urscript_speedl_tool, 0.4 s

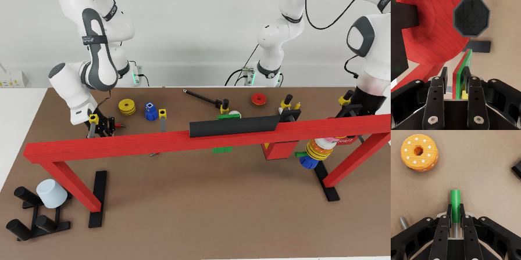R -339 854 554, 34 91 -23, -57 0 -82, 16. L 489 603 435, 8 99 -15, -12 16 98, 27. Camera 876, 1 81 58, 100 -2 0

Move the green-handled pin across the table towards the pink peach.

speedl(in_tool([0.173, -0.165, 0.000, 0.34, -0.15, -0.93]), a=5) # right
rq_move(255) # right
speedl(in_tool([0.007, 0.007, -0.042, 0.01, 0.00, -0.01]), a=5) # left
rq_move(179) # left
